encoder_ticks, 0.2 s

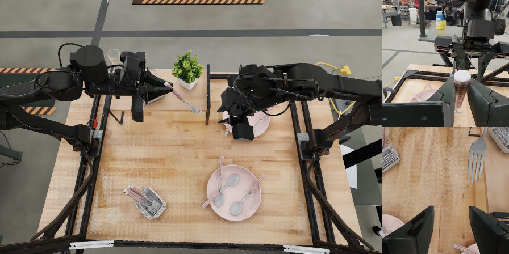R joints 0 89 98 -60 -1 -6, 10 -65 313, 1 64 -77, 100 5 6, 33. L joints 9 65 71 -18 6 -3, 46 86 411, 7 -98 -20, -99 -9 7, 11. Camera -271 9 910, 38 3 -92, 2 -100 -2
2043,3057,3164,1361,2035,1981,33,2156,2788,2855,1839,2112,2012,11

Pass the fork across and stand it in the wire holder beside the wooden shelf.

2009,3067,3106,1321,2037,1837,34,2238,2734,2952,1686,2124,1987,0
